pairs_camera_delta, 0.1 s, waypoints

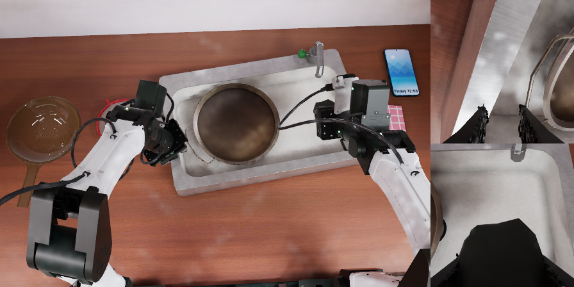R 262 -71 838, -9 -32 94, 99 -13 5, 47. L -89 18 887, 35 24 91, 79 -60 -14, 21. Camera 909, -1 -38 -93

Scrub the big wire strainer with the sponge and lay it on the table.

R: position x=+0 y=+0 z=+0 rotation rx=+0.3 ry=+0.0 rz=+0.2 grip=-42 | L: position x=+10 y=-6 z=-5 rotation rx=+1.2 ry=+1.7 rz=-1.0 grip=-1
